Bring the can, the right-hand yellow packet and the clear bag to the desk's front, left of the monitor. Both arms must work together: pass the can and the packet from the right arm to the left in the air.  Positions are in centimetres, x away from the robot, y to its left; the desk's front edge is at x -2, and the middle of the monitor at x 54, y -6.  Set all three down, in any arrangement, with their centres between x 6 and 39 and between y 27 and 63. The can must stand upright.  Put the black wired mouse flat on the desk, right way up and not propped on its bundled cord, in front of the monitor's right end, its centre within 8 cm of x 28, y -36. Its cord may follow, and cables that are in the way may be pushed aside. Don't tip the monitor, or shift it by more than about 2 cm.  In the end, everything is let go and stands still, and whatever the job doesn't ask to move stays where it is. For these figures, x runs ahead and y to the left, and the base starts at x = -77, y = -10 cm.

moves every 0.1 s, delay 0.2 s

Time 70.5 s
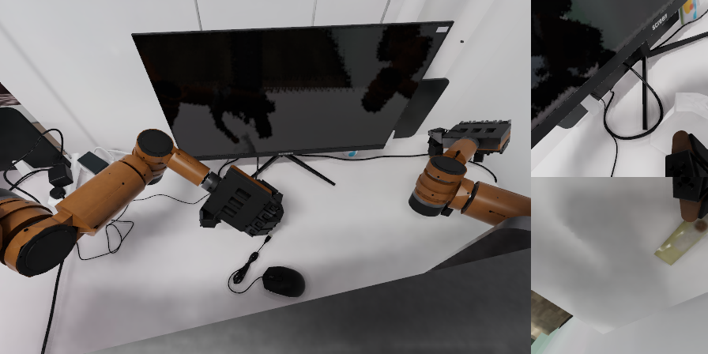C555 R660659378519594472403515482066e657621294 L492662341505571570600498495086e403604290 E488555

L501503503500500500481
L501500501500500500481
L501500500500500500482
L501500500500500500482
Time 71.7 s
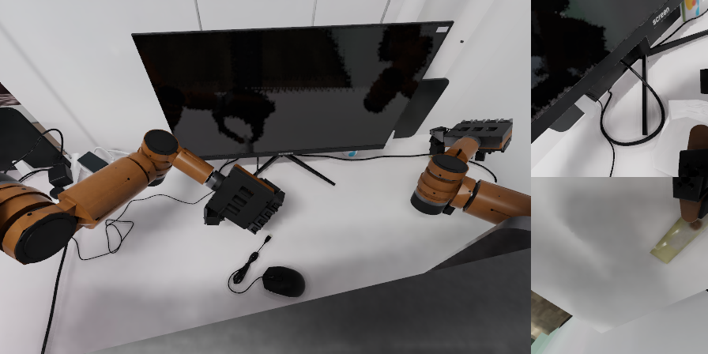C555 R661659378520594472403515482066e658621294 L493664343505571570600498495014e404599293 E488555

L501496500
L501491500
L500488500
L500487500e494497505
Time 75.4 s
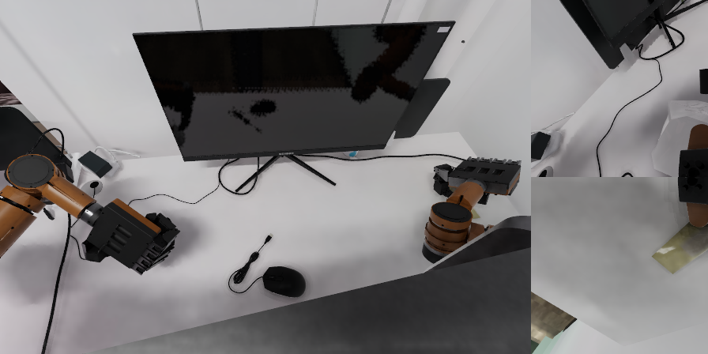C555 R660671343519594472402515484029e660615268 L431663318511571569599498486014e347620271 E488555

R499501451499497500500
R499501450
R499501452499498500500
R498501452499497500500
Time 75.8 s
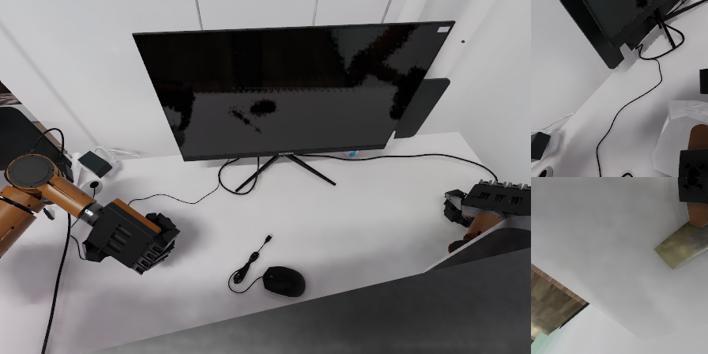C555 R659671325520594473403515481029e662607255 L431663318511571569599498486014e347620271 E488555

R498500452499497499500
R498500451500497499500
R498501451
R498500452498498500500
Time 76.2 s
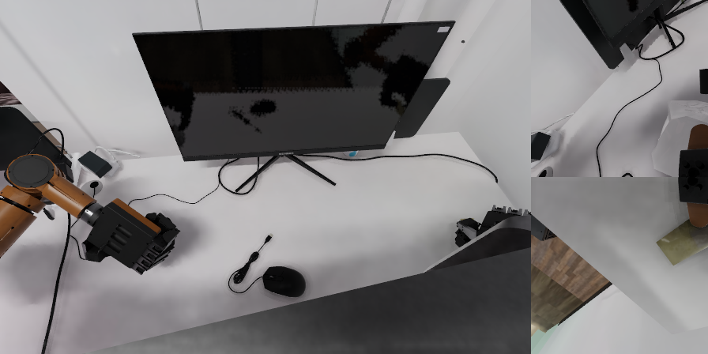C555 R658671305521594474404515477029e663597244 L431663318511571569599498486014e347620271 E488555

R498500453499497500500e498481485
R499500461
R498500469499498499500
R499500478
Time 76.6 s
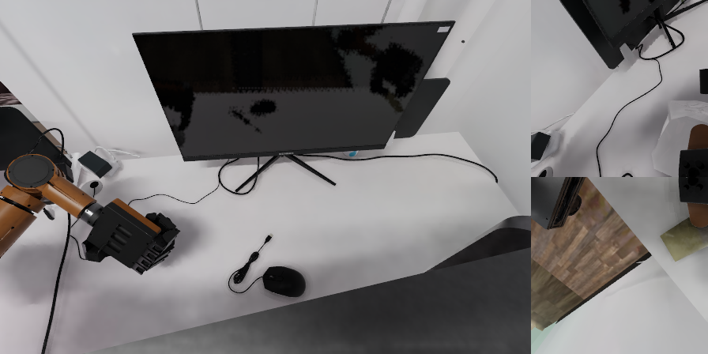C555 R657671284522594474405515474029e661589236 L431663318511571569599498486014e347620271 E488555

R500501485
R500500492
R500500498
hold
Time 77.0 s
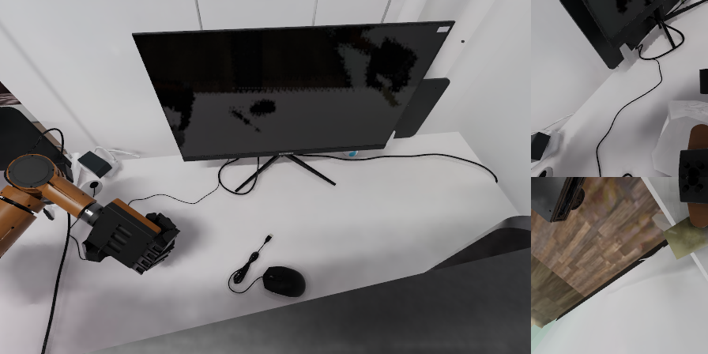C555 R657671278523594474405516473029e660587234 L431663318511571569599498486014e347620271 E488555

hold
R499497500 L500500500500500500524
R499493500 L499500500500500500524
R500491500500499500510 L499500500500500500530
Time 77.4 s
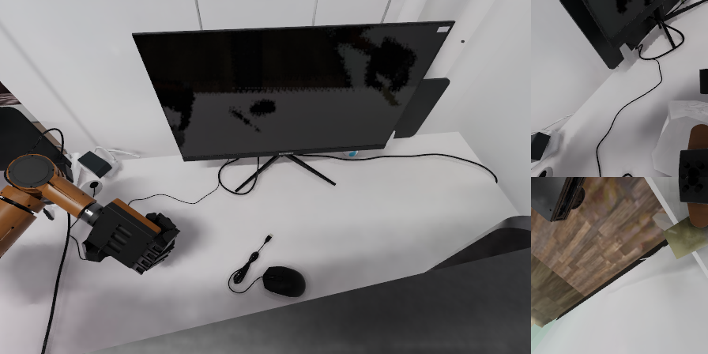C555 R657671279523594474405516473029e660586234 L431663318511571569599498486030e347620271 E488555

R501490500500499500510 L498500500500500500522
R500493502500504500516 L497501500500500500528
R499497505500507500513 L497501501500500500520
R498497510500512501513 L497500501500500500506
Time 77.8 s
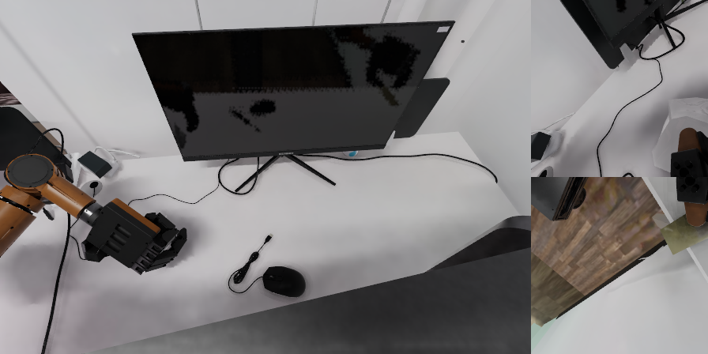C555 R657667279523594473405516474048e660586233 L430663318511571569599498486075e346620271 E488555

R498496512500517500508 L498500500
R497499513501518500500
R496502514501517501500 L499500500
R497506511501513501500 L498496500
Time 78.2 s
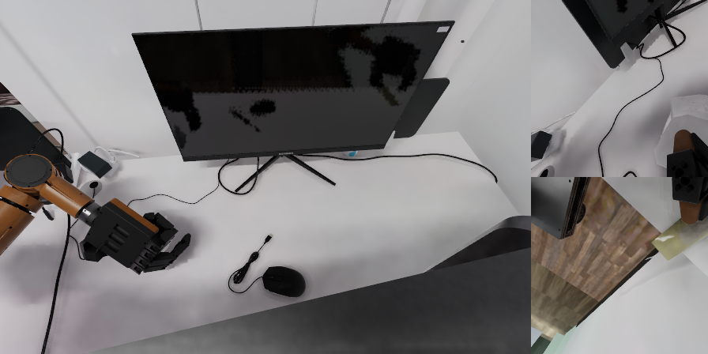C555 R656666283517594469401516496061e655592234 L430663318511571569599498486081e346619271 E488555

R498509507501509501500 L499492499
R499509503500504500500 L499486499
R499509501 L499481499
R500506500 L499477499
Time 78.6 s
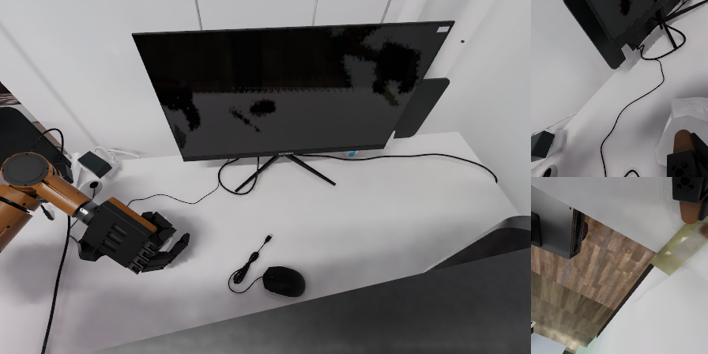C555 R656669286511594467402515510061e649599235 L429659317511571569599498486081e345619272 E488555

R500503500 L498472498
R500503500500500500490 L498474499
R500503500500500500490 L499478500
R500502500500500500490 L499485499
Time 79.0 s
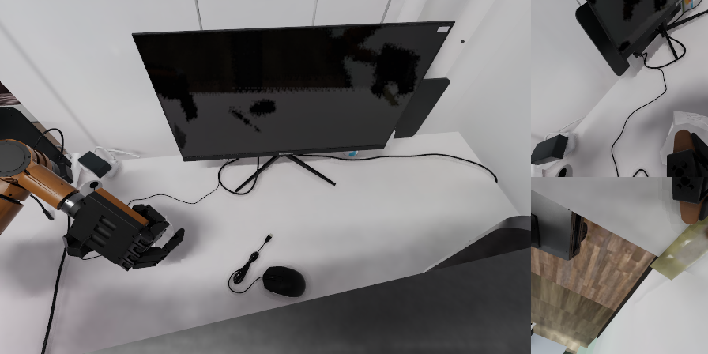C555 R655671286511594467402515510051e648600236 L428649317511571569599498486081e344617275 E488555

R500501500500500500490 L499490500
R500500500500500500489 L500495500
R500500500500500500491
hold
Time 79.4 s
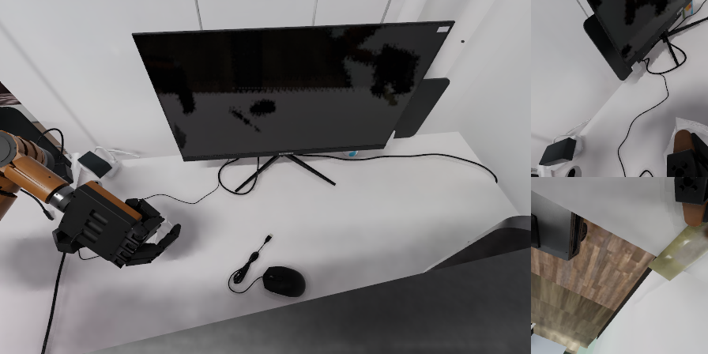C555 R655671286511594467402516510031e648601236 L428644316511571569599498486081e343615276 E488555

hold
hold
hold
R501500498500499500500
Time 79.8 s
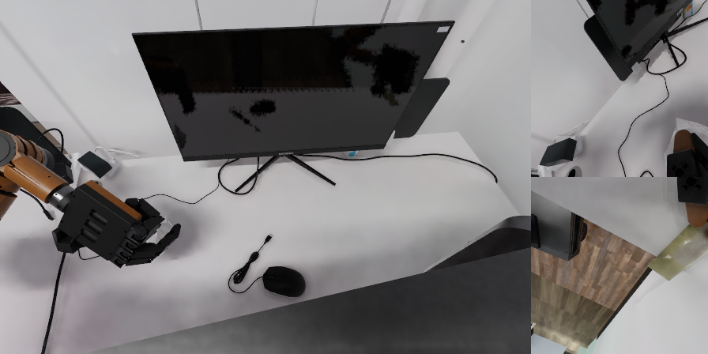C555 R655671286511594467402516510030e648600236 L428644316511571569599498486081e343615277 E488555

R502500496500497500500
R504500492500495500500
R505500488500494500500
R506500487499494500500
R506500487499494500500e512488499
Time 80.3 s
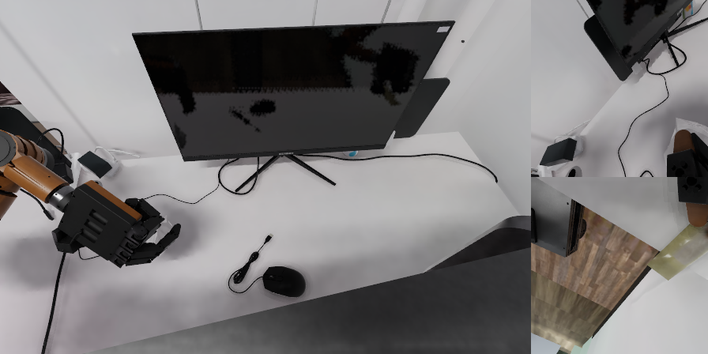C555 R657671283513594469401515504030e651596234 L428644316511571569599498486081e343615277 E488555

R505500490500495499500e509491500
R503500494500497499500
R502500497
hold
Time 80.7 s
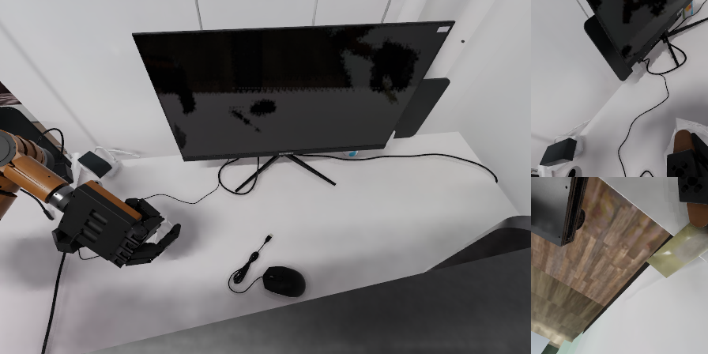C555 R659671279516594469401516497030e654592233 L428644316511571569599498486081e343615277 E488555

hold
hold
R500500498
R500500497
R500501496
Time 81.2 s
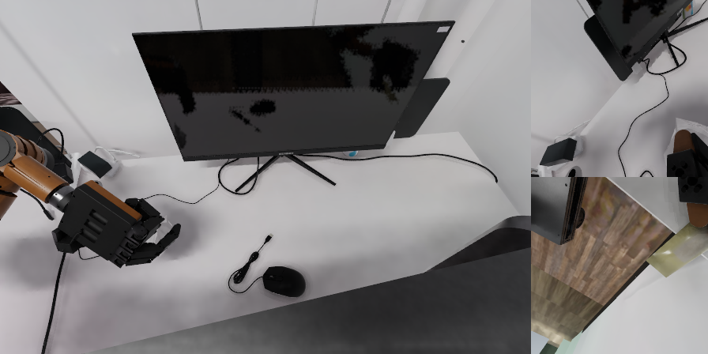C555 R659671279516594469401516497030e654591233 L428644316511571569599498486081e343615277 E488555

R500501495
R501501496
R501501497
R500497498
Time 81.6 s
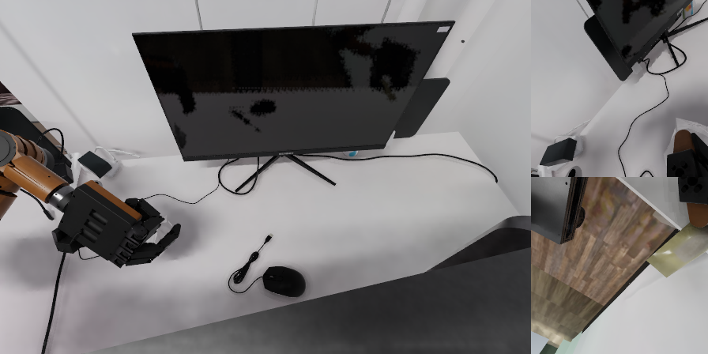C555 R659672277516594470401516497029e654590232 L428644316511571569599498486081e343615277 E488555

R500493499
R500491500500500500510
R500490500500500500510
R500490496500500501519
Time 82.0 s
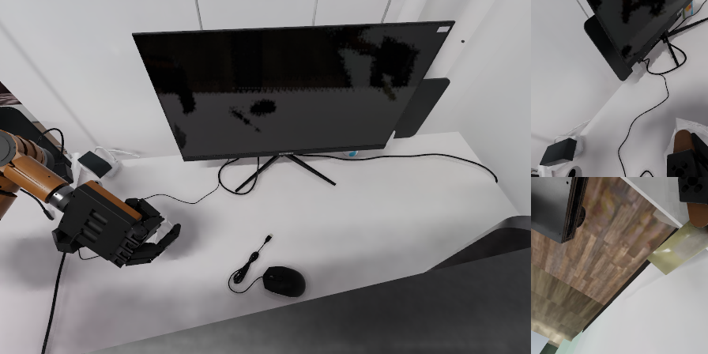C555 R659669276516594469401516497037e655589231 L428644316511571569599498486081e343615277 E488555

R500489492500500501516
R502489488503503503500
R503490485506506506500
R504492480508510509500
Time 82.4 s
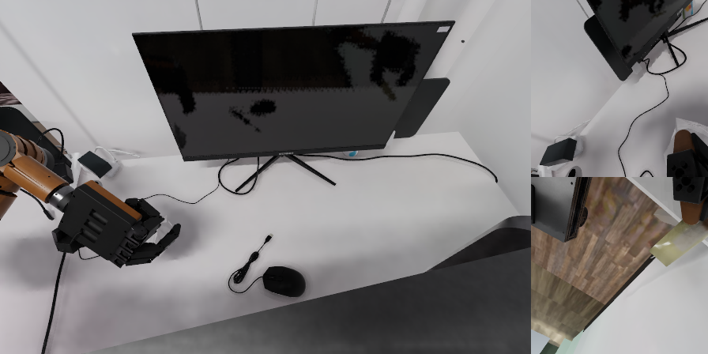C555 R659664274512595472401513499056e656583229 L428644316511571569599498486081e343615277 E488555

R504494478511513512500
R506500478513515515500
R507505478514516516500
R508505479514516516495
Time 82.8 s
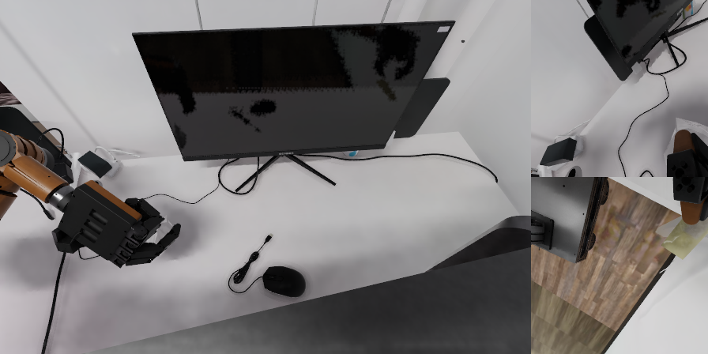C555 R660663265489599490402491519056e656571225 L428644316511571569599498486081e343615277 E488555

R507505479514517516495
R507505479514516516500e515482508
R507506479515516517500e519486512
R505508483514516517500
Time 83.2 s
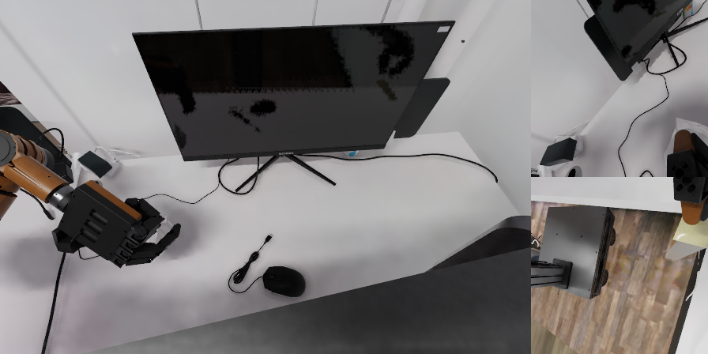C555 R663665257465591521417459537050e658559224 L428644316511571569599498486081e343615277 E488555

R503508486514516516500
R500508491515515516500
R497509496516515516500e510505508
R494511501517515517500e509512508
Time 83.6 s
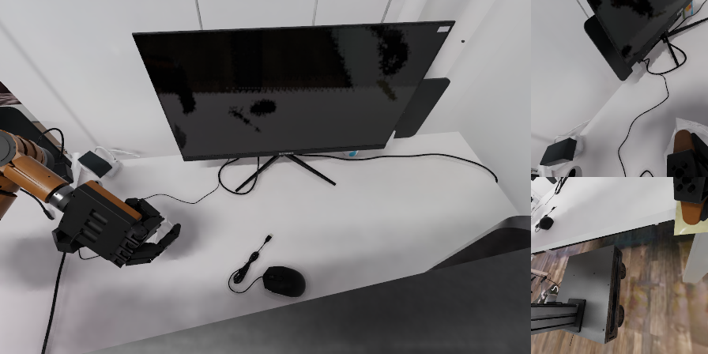C555 R664668251452571552442430542050e663556228 L428644316511571569599498486081e343615277 E488555

R490513505517515517500
R490512507517515516495
R490512507516514516495
R491511506513512513500
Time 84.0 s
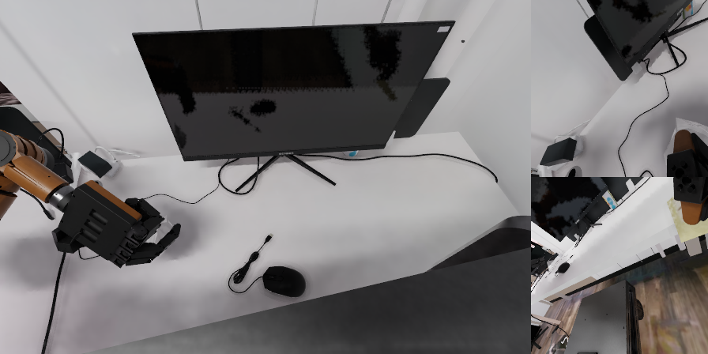C555 R661673253454540580472409530046e665560229 L428644316511571569599498486081e343615277 E488555

R492509505512510511500
R494506503509507508500e502517506
R496504502505504505500e503513506
R497503502502501503500
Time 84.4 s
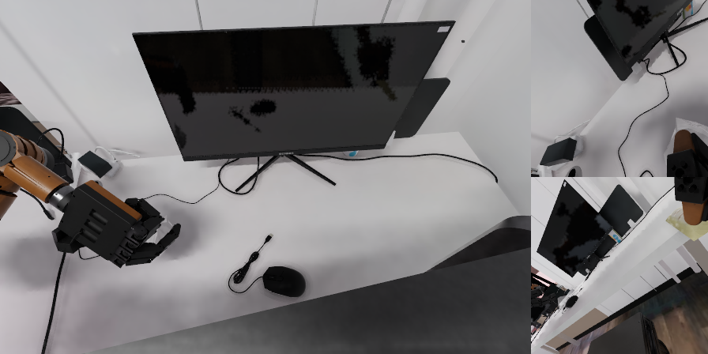C555 R658677255464515592494401514045e665567230 L428644316511571569599498486081e343615277 E488555

hold
hold
hold
hold
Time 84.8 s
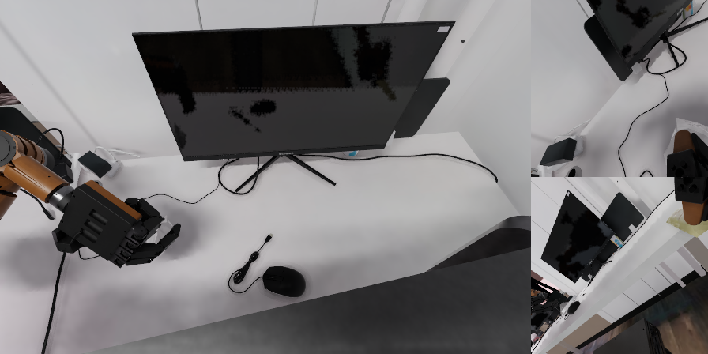C555 R657677255464514592495401513045e666568232 L428644316511571569599498486081e343615277 E488555

R500500504
R500500509
R501499514500500500490
R501499517500500500490
R501500517500500500482
R501500516500501500482
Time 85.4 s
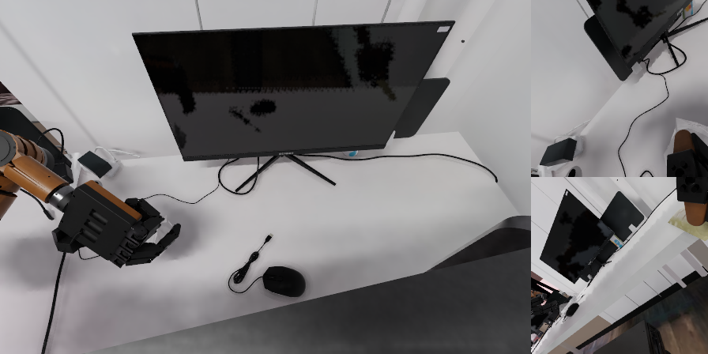C555 R657677261464514592495401513034e667568233 L428644316511571569599498486081e343615277 E488555

R500500512500501500485
R500500508501500500486
R500500505
R500500503
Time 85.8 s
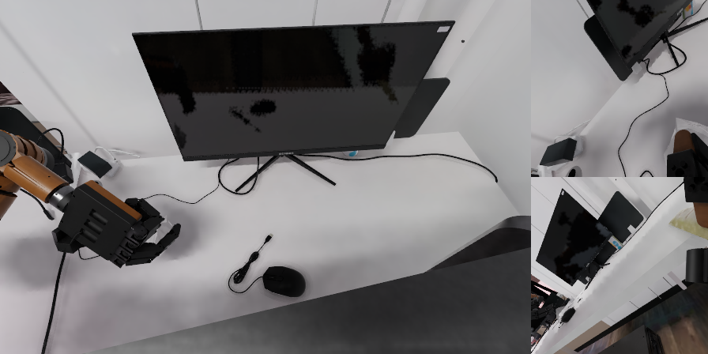C555 R657677266464514592496401513000e669568234 L428644316511571569599498486081e343615277 E488555

R500500502
hold
Re503503504
Re503503504
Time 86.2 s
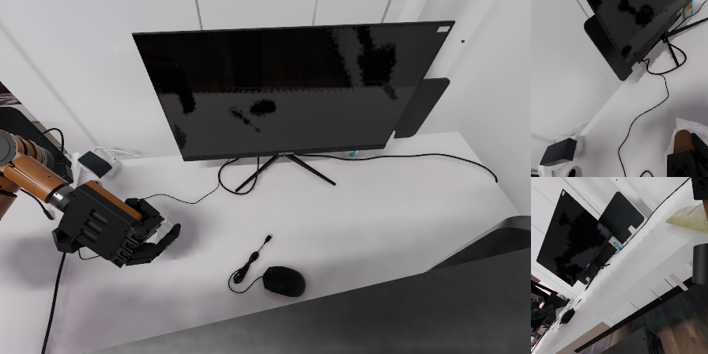C555 R657677267464513592496401513000e669568234 L428644316511571569599498486081e343615277 E488555

R500497500
R501494499
R501487499
R500482499
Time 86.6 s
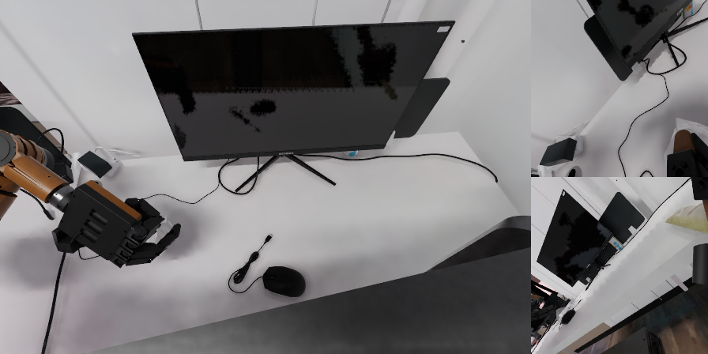C555 R657676267464513592495401513000e670567235 L428644316511571569599498486081e343615277 E488555

R500481498
R501480498
R501484499
R501490500
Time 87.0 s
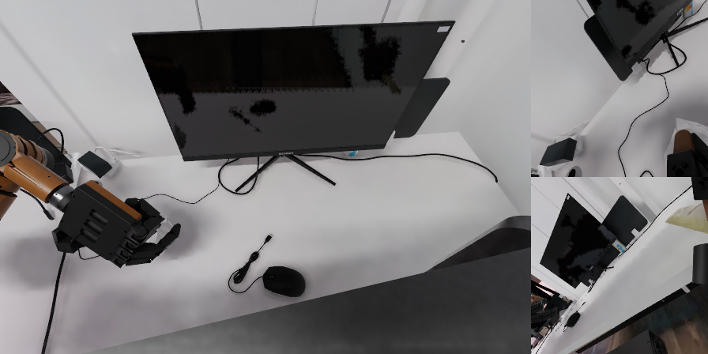C555 R657667267464513592496401512000e671561235 L428644316511571569599498486081e343615277 E488555

R500495500
hold
hold
hold
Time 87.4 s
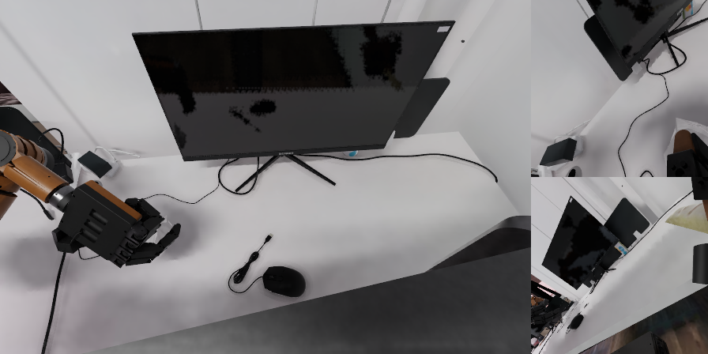C555 R657665267464513592495401513000e672558235 L428644316511571569599498486081e343615277 E488555

R497495501500499500500 L504496502
R493490504501498501500 L509492504
R486481507503496503500 L517485507501500497494
R481474510505494504500 L523480510501500495494
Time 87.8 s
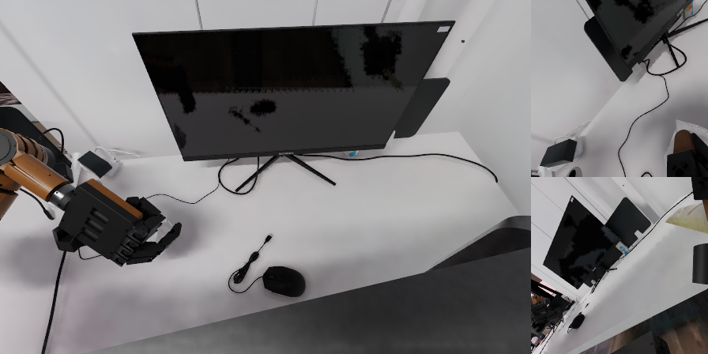C555 R655661269462511592497401511000e672556236 L431641318512571569599497486078e346615279 E488555

R475467513506493505500 L531473513502501495500
R470461516507491506500 L537467515502501494500
R468464519509493506500 L539464516503500492495
R466467523512495506500 L540463517504500491495
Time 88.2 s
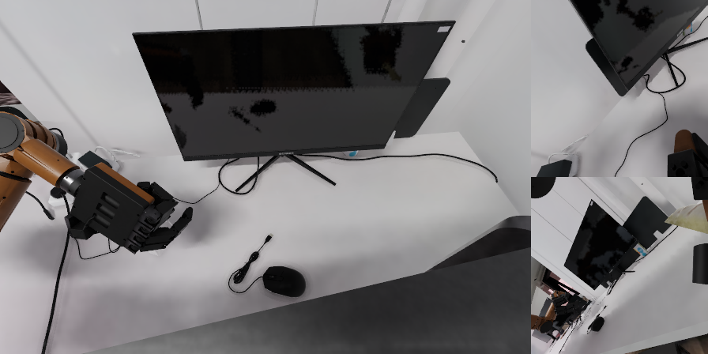C555 R645648274452500588503400502000e673553237 L443631323517569571598491486074e354613285 E488555

R464473528515498506500 L539463517506499489500
R463477532517500507500 L538462516507498488500
R462482535519502507500 L536462515508497486495
R460486538521503507500 L537461516510497483495
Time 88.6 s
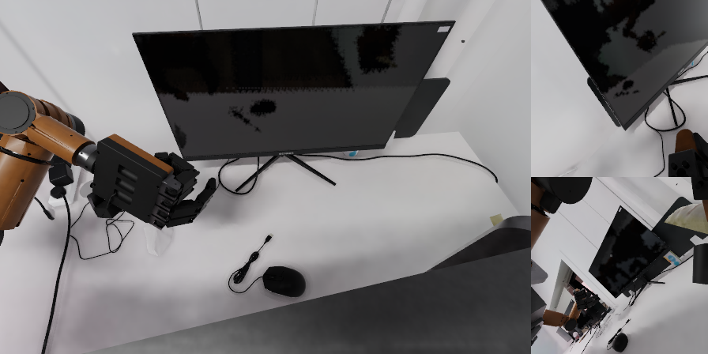C555 R629635286449476583513403480000e671558235 L460615330526559577596476486069e366612290 E488555

R460487538521504508500 L534464515510497483500
R460486539521504508500 L534463515510496483500
R458487536518502506500 L529469512508497486500e528507489
R455488534516500506500e474559516 L524475509506498488500e526505490
